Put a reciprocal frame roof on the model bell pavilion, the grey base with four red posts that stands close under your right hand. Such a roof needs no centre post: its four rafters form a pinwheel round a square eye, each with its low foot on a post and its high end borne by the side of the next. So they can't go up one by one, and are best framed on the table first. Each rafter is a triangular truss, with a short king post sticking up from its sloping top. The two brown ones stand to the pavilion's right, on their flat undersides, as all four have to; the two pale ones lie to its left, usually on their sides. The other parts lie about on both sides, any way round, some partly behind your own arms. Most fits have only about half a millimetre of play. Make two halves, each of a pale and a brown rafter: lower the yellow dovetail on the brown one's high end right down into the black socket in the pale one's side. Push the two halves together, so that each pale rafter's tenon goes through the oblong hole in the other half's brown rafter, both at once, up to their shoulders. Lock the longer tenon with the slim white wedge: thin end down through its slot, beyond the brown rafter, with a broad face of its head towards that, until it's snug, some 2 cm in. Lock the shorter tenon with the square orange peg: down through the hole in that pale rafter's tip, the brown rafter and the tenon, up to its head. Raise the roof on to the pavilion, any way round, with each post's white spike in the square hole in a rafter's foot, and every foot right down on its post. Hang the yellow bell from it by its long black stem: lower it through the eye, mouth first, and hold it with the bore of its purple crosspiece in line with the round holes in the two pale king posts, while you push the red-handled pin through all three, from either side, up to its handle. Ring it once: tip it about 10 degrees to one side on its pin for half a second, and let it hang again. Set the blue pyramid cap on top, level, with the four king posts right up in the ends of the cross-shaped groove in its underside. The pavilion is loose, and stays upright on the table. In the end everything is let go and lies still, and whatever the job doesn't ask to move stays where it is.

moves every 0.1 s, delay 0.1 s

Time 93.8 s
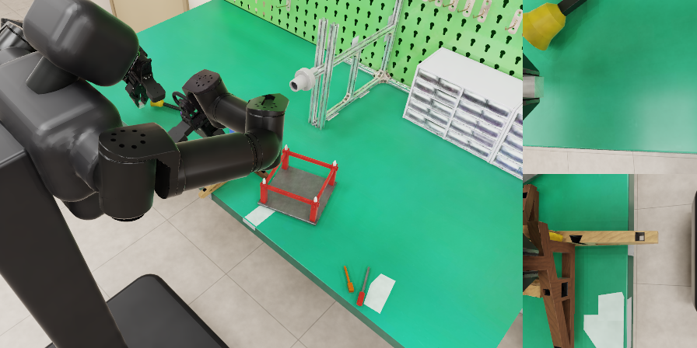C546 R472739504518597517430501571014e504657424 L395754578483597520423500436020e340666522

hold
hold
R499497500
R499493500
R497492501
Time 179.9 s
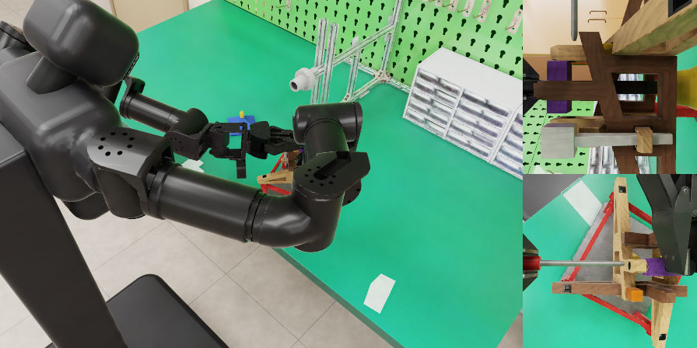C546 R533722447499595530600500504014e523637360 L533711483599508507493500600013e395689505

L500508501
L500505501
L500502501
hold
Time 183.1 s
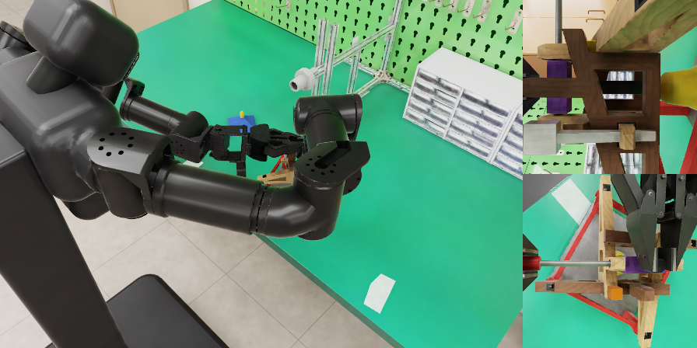C546 R533721453499595530600499504014e524637366 L533713484599509507493500600013e395690504

R499500508
R498500507
R498500507
R498500508
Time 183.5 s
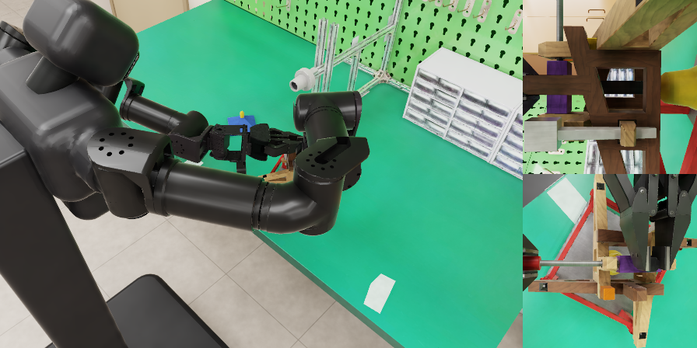C546 R533721455499595530600499504014e524637369 L533713484599509507493500600013e395690504

R498500507
R498500507
R498500508
R498500508
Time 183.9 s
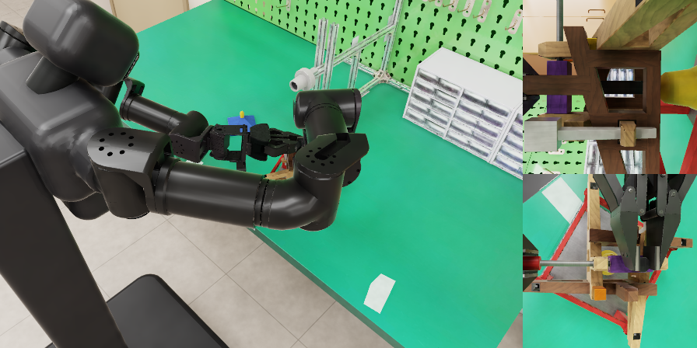C546 R533721458499595530600499504014e524637371 L533713484599509507493500600013e395690504

R498500508
R498500508
R498500507
R498500507
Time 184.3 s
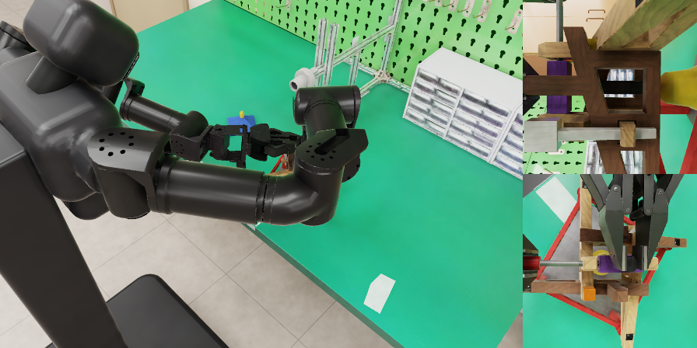C546 R533721460499595530600499504014e524637373 L533713484599509507493500600013e395690504

R498500508
R498500507
R498500508
R497500510
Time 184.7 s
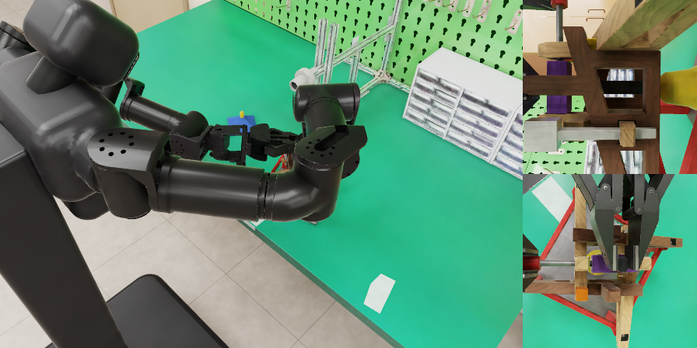C546 R533721462499596529600500504014e525637375 L533713484599509507493500600013e395690504

R500500500500500500490
R500500500
hold
hold
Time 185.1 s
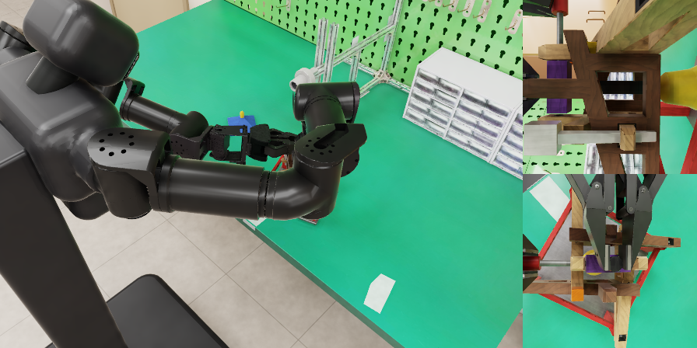C546 R533721463499596529600500504014e525637376 L533713483599509507493500600013e395690504

hold
hold
R500500500
R500499499 L500499501
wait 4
R500499503
R499499506
R499499507
R499499507
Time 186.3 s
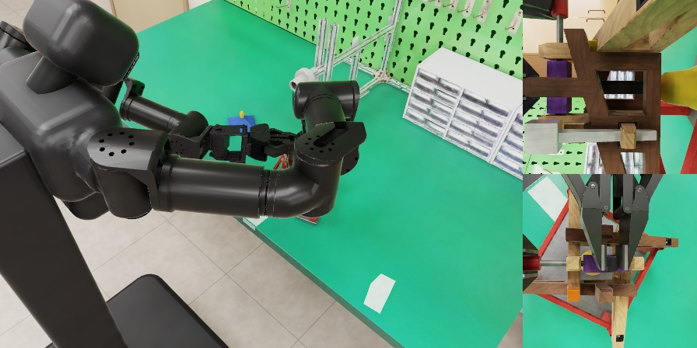C546 R533721464499596529600500504014e525637378 L533713484599509507493500600013e395690504

R499499508
R499499509
R500500500500500500490 L500500498
R500500500 L500500497
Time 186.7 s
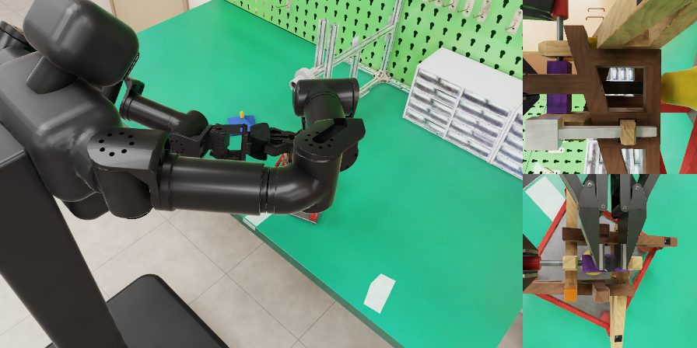C546 R533721465499596528600500504014e524637379 L533713485599509507493500600013e395690504

L500500497
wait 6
R500500499
hold
hold
hold
hold
R500500502
R500500506
R500500507
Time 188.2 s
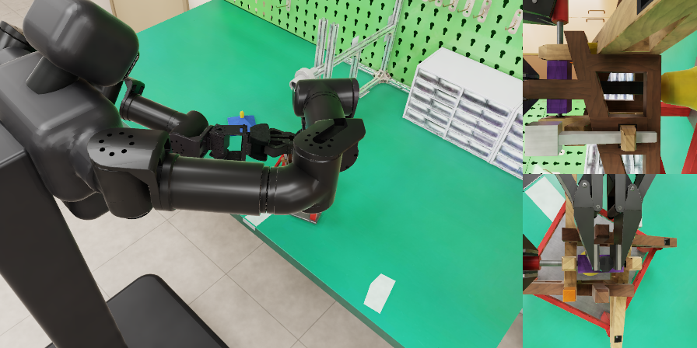C546 R533721466499596528600500504014e524637380 L533713484599509507493500600013e395690504

R499500508
R499499509 L500500498
R500500500 L500500497
R500500500 L500500497
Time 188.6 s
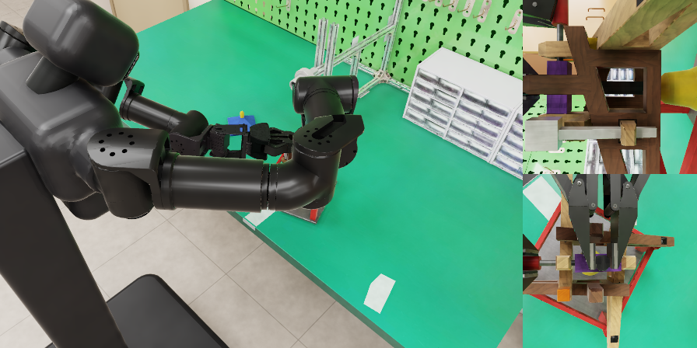C546 R533721467499596528600500503014e524637382 L533713485599509507493500600013e395690504

L500500497
hold
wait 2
R500500500499500500490
R500500499
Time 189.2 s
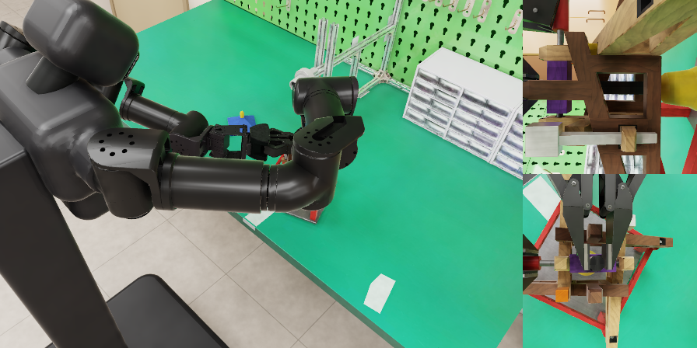C546 R533721467499596528600500504014e524637381 L533713483599509507493500600013e395690504

hold
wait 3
R500500502
R500500505
R500500506
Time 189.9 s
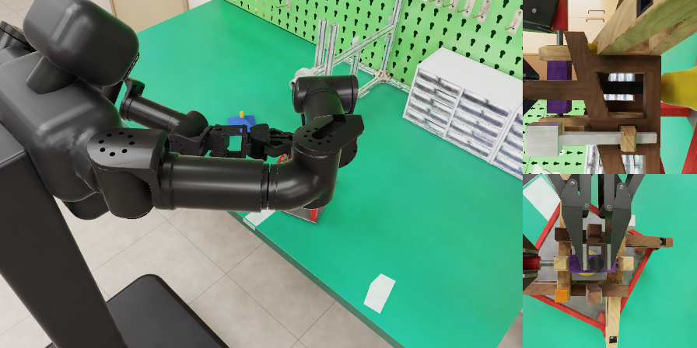C546 R533721467499596527600500504014e524637382 L533713484599509507493500600013e395690504

R500500507
R500500508
R499500508 L501499498
R500500500 L501499497
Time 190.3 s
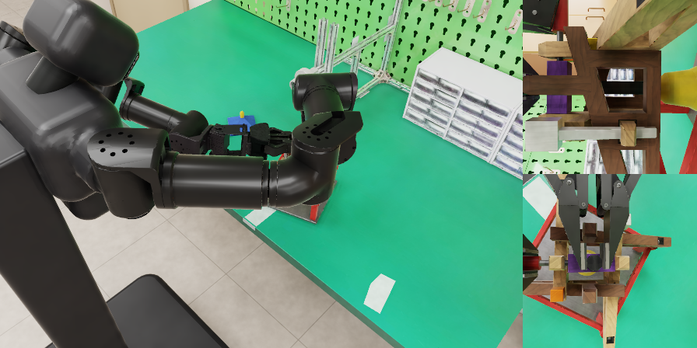C546 R533721469499596527600500503014e524637384 L533713485599509508492500600013e395690504

R500500500500500500490 L500500497
L500500497
hold
hold
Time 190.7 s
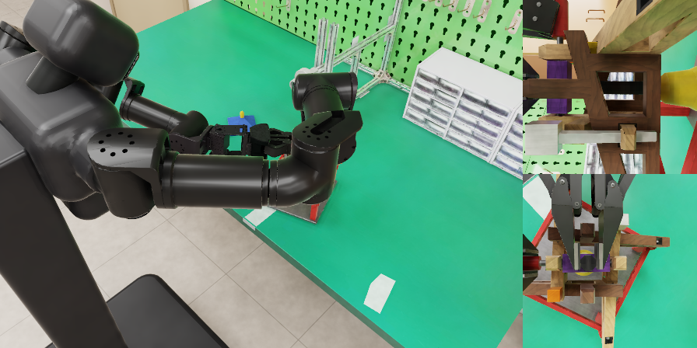C546 R533721469499596527600500503014e524637384 L533713484599509507493500600013e395690504

hold
hold
R500500499
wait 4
R500500501
R500500503
R500500504
R500500504
R500500504
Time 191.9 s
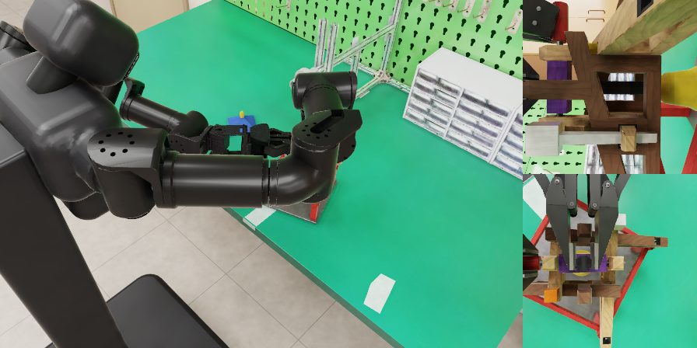C546 R533721470499596527600500503014e524637385 L533713484599509507493500600013e395690504

R500500504
R500500502
hold
hold
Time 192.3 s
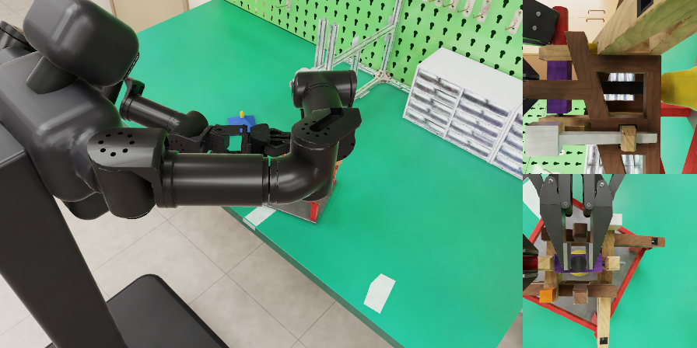C546 R533721470499596527600501503014e524637386 L533713484599509507493500600013e395690504

hold
R500500501500500500514
R500500501500500500513
R500500500500500500510
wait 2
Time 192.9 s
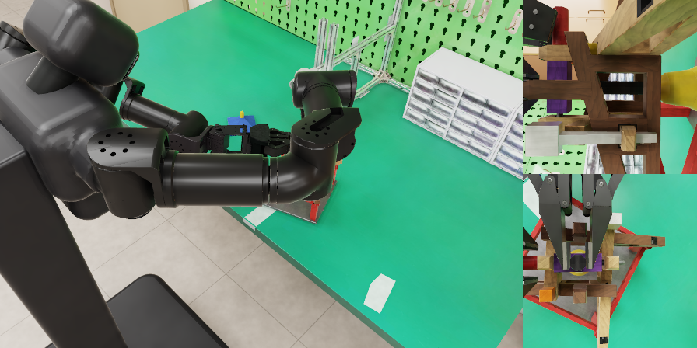C546 R533721471499596527600500503025e524637386 L533713484599509507493500600013e395690504

hold
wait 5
L501500501500500503490
L502500501500500505490
L503499501500500508490
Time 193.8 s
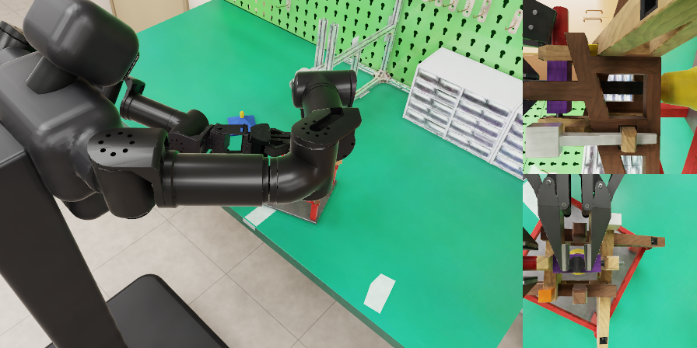C546 R533721471499596527600500503025e524637386 L533713483599512507493500600013e396689505

L503500501499500510490
L503499501499500509490
L502499501500500508490
L501499500500500504490
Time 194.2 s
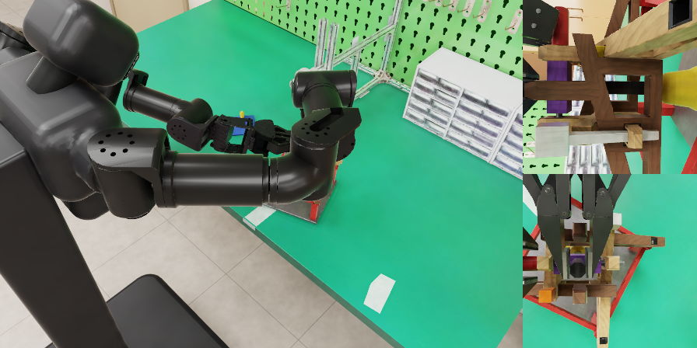C546 R533721471499596527600500503025e524637386 L534714484597524507493501600013e398686507

hold
hold
hold
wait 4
L499500500501500497490
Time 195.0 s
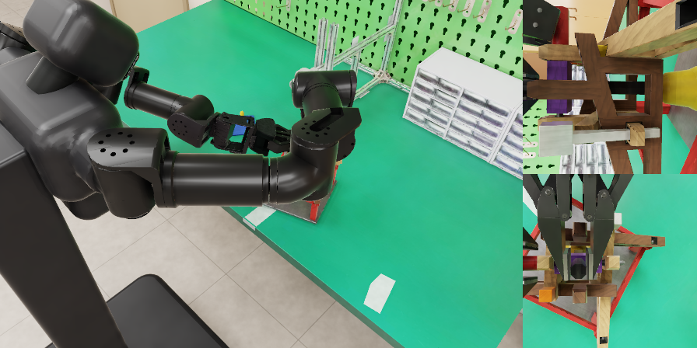C546 R533721471499596527600500503025e524637386 L534714484596526507493500600013e398685508

L499500500501500494490
L497502500500500492490
L496501500500500490490
L496502500500500492490
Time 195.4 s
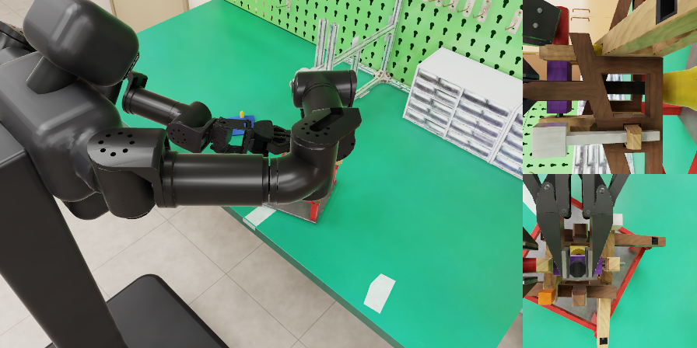C546 R533721471499596527600500503025e524637386 L534713484599514507493500600013e396688506

L497503500500500494490
L499501500500500496490
hold
hold
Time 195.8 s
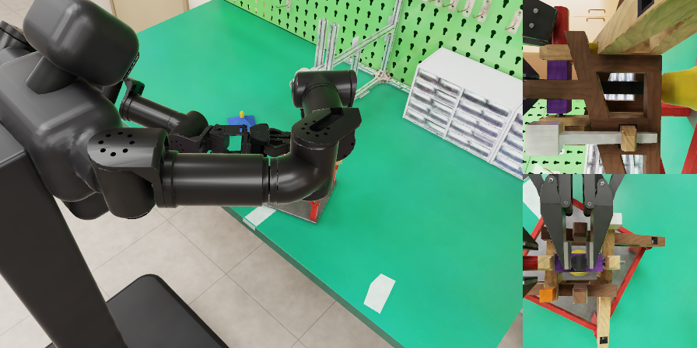C546 R533721471499596527600500503025e524637386 L533713484599509507493500600013e395690504

hold
hold
hold
hold
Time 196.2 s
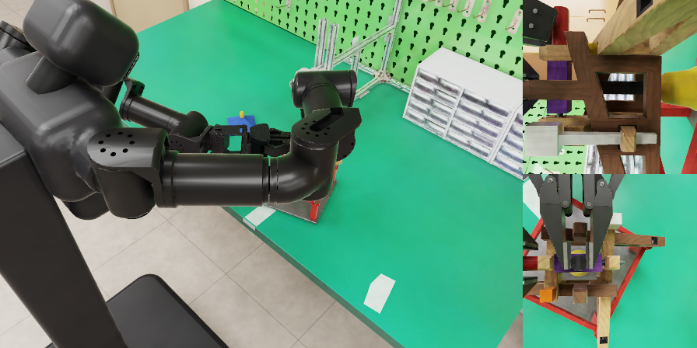C546 R533721471499596527600500503025e524637386 L533713484599508507493500600013e395690504

hold
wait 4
R500492499
R500485498
R501475498
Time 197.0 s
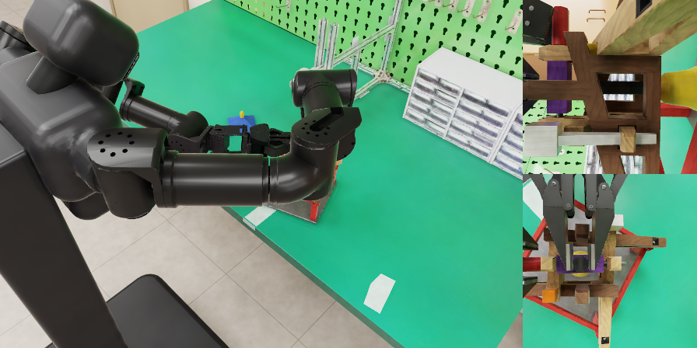C546 R533719470498596526600501503025e524635385 L533713484599508507493500600013e395690504

R501470496
R502467497 L500500500500500500514
R502471499 L500500500500500500507
R501476500e498480498 L500500500500500500505
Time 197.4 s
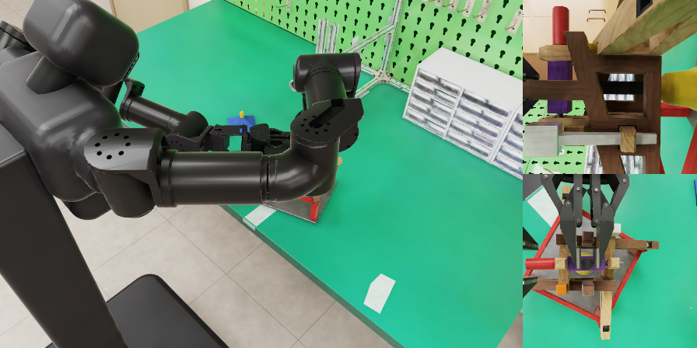C546 R533707468499596526600501503025e524630384 L533713484599508507493500600020e395690504

R500481499e498481498
R503488498
R501491499
R500492498
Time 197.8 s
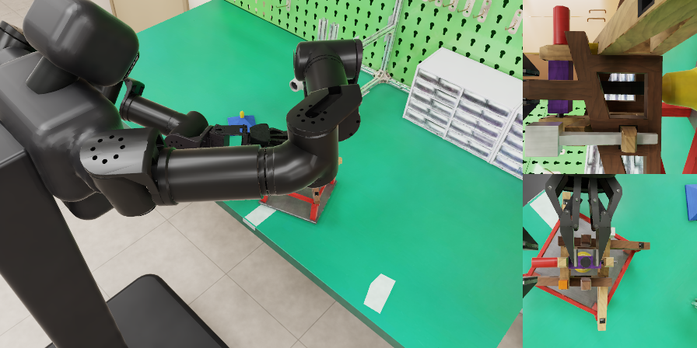C546 R533702468499596527600500503025e523625383 L533713484599508507493500600020e395690504

R500491499
R500492499e498487499
R500492499e498485499
R503491498
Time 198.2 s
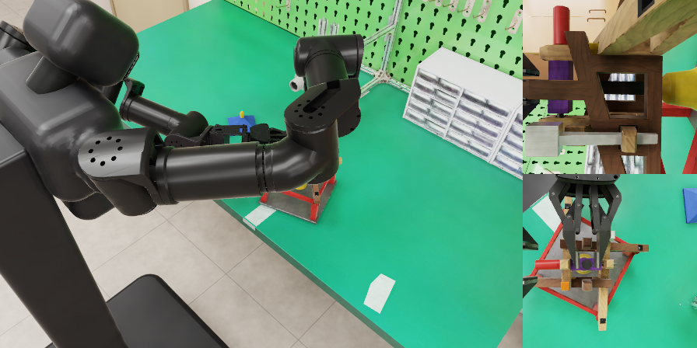C546 R533699467498596527600501503025e523623383 L533713484599508507493500600020e395690504

R501492500
R500496500
Le502496503
Le502496503
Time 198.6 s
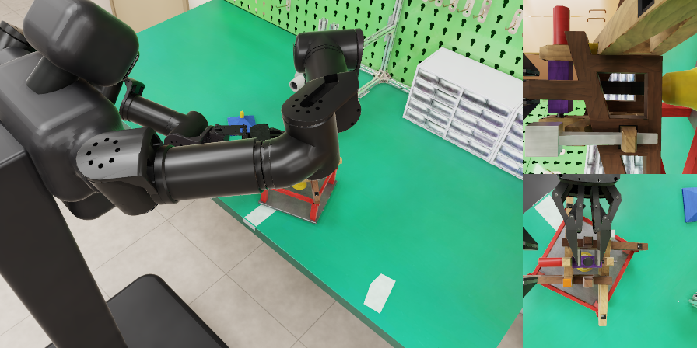C546 R533697467499596527600500503025e523620382 L533713483599508507493501600020e395690504

hold
L500499502
hold
hold
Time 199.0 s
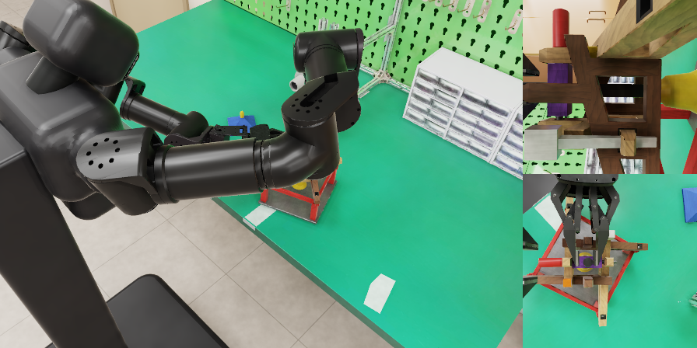C546 R533697467499596527600500503025e523620382 L533713483599508507493500600020e396690505

hold
hold
hold
L493495500
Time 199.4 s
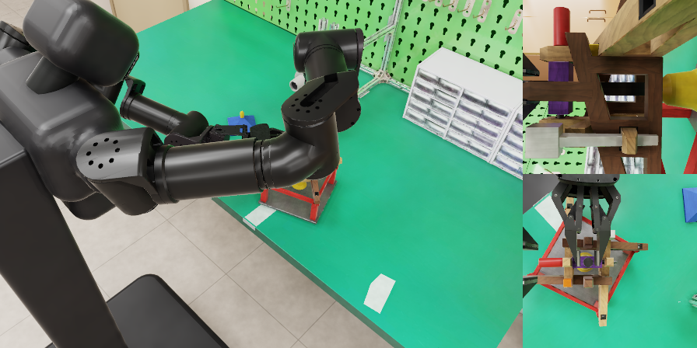C546 R533697467499596527600500503025e523620382 L533713483599508507493500600020e394689506

L485489499
L477485504501501502514
L472484509502501504514
L475489521503500505509
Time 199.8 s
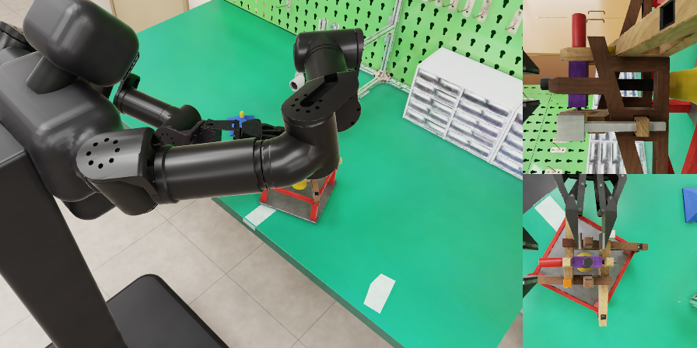C546 R533697467499596527600500503025e523620382 L526710485599511507493500600027e390687510

L480495527503501507500
L482498532503501508500
L489495522502500504500
L489498521502500504500
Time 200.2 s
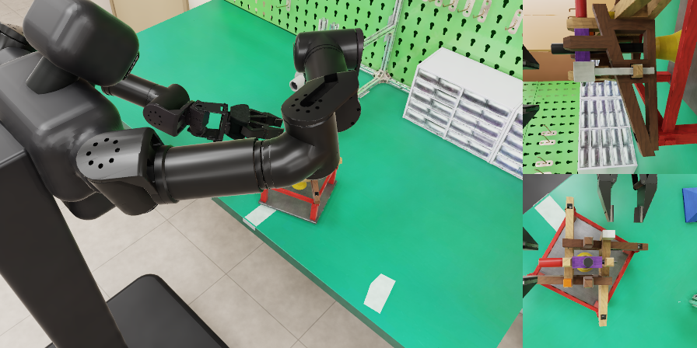C546 R533697467499596527600500503025e523620382 L517708497598521508493495600033e380679519

L485504524501501507500
L482504533502500508500
L488500523502500505500
L488502522501499504500
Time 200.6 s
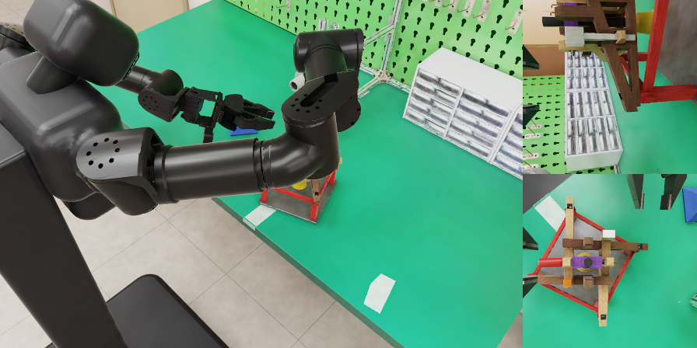C546 R533697467499596527600500503025e523620382 L511711508595530508494492600033e374674524

L485506525500499506500
L482508532501499507500
L488503522501500505500
L488505523500499505500
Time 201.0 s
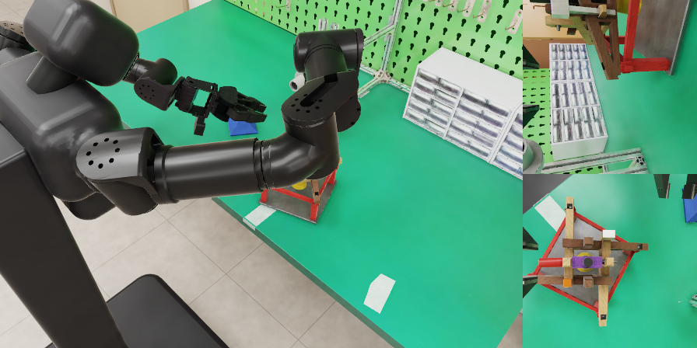C546 R533697467499596527600500503025e523620382 L505714517592539509494492599033e370670526

L486508526500499506500
L483510533500498507500
L488506523500498504500
L488506523500498504500
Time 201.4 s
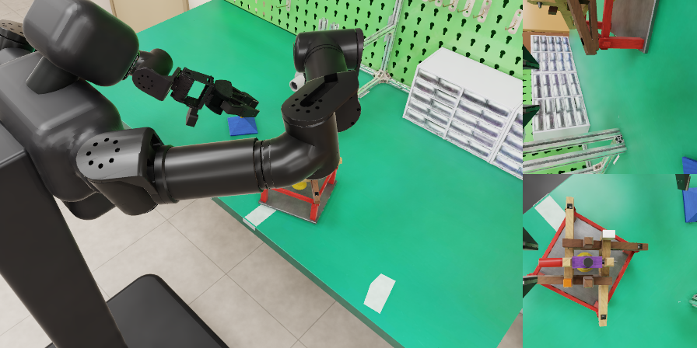C546 R533697467499596527600500503025e523620382 L499717528588546510493492599033e366666528

L485511526499499505500
L483512533499497506500
L488509523499498505500
L489509521499498504500
